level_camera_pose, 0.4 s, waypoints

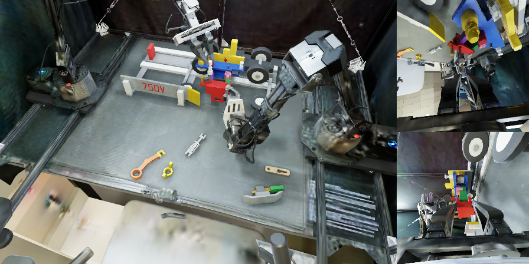R 97 611 615, -2 -1 100, 3 100 1, 38. L 29 504 651, 40 71 -58, 86 -8 50, 10. Camera 708, -1 81 59, 100 1 0
R524653404498499600503600501038 L507626413540571442586492550010

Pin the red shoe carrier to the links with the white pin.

R524653404498499600503600501025 L508628414540572443586492551000
